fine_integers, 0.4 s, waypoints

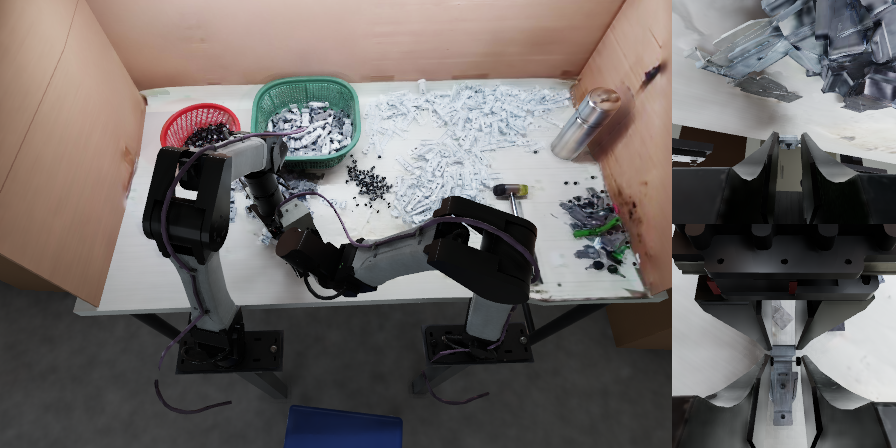R 204 110 40, 67 45 -59, 55 -83 0, 24. L 226 127 36, -24 -15 -96, 56 -83 -1, 18. Camera -170 23 858, 47 0 -88, -3 -100 -2
20407,11012,4034,-24785,-7504,-12596,2392,22624,12673,3593,29010,8933,-4328,1834

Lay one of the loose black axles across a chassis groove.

20350,11246,4108,-24739,-7477,-12634,1548,22667,12773,3545,29071,8940,-4270,336
